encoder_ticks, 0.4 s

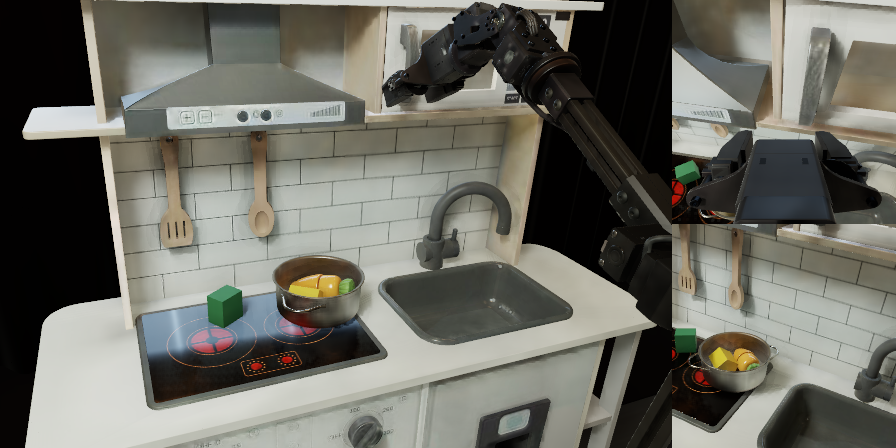R joints -7 -11 -18 11 60 -14, 353 -22 360, 86 7 -50, 9 -100 2, 49. Camera -198 337 466, 83 -40 -39, -42 -91 3
1967,1924,1839,2168,2735,1894,49

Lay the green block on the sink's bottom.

2076,1890,1943,2090,2743,1928,51
